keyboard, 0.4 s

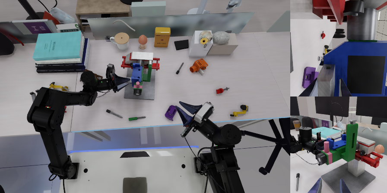R 140 545 192, -74 -1 68, 68 4 74, 22. L -77 669 367, 98 2 20, 2 -100 0, 25. Camera 793, 1 92 39, 100 -1 0

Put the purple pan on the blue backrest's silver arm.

R> f4 w5 k2 e1 l1 z40 L> a10 s3
